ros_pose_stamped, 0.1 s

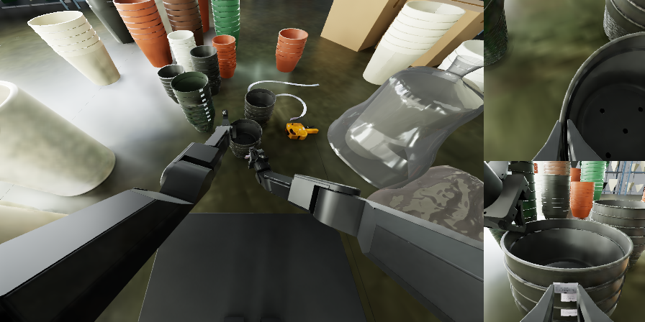R 635 -23 174, 94 34 -1, 34 -94 0, 20. L 757 114 183, 70 1 -71, 2 -100 1, 5. Base. Camera 218 24 768, 50 1 -86, 1 -100 -1
right_pose: {position: {x: 0.6349, y: -0.0229, z: 0.1738}, orientation: {x: -0.699, y: -0.120, z: -0.695, w: 0.121}}
right_gripper: {position: 0.0196}
left_pose: {position: {x: 0.7569, y: 0.1137, z: 0.1833}, orientation: {x: -0.924, y: -0.012, z: -0.381, w: 0.001}}
left_gripper: {position: 0.0047}
base: {forward: 0.0000, left: 0.0000, turn_left: 0.000}

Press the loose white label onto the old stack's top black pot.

right_pose: {position: {x: 0.6421, y: -0.0253, z: 0.1715}, orientation: {x: -0.701, y: -0.120, z: -0.693, w: 0.117}}
right_gripper: {position: 0.0149}
left_pose: {position: {x: 0.7570, y: 0.1139, z: 0.1835}, orientation: {x: -0.924, y: -0.012, z: -0.381, w: 0.002}}
left_gripper: {position: 0.0000}
